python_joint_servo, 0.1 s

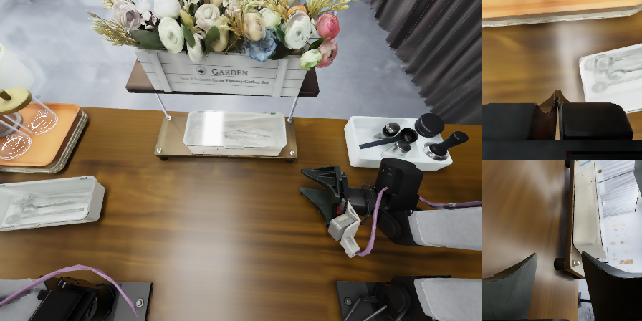R joints 1 91 12 39 -72 -106, 255 -157 56, 23 95 -19, 42 9 90, 61. L joints 68 118 100 -64 30 72, 211 672 95, 51 -9 -86, -12 -99 2, 0. Camera 63 4 546, 46 0 -89, 0 -100 0
right.servo_j([0.012, 1.586, 0.202, 0.683, -1.261, -1.853])
right.gripper.move(0.061)
left.servo_j([1.179, 2.053, 1.741, -1.122, 0.528, 1.258])
left.gripper.move(0.000)

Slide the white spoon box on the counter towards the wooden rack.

right.servo_j([0.012, 1.586, 0.202, 0.683, -1.261, -1.849])
left.servo_j([1.186, 2.034, 1.592, -0.968, 0.568, 1.250])
